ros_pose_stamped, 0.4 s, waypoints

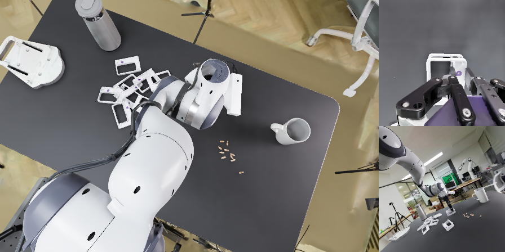R 655 -99 44, 0 0 -100, -92 -39 0, 21. Camera 400 -163 964, 18 9 -98, 47 -88 0
pose: {position: {x: 0.6549, y: -0.0990, z: 0.0443}, orientation: {x: -0.832, y: 0.554, z: 0.001, w: 0.000}}
gripper: {position: 0.0207}

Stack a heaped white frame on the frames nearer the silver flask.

pose: {position: {x: 0.6552, y: -0.0978, z: 0.0452}, orientation: {x: -0.835, y: 0.550, z: -0.002, w: -0.002}}
gripper: {position: 0.0006}
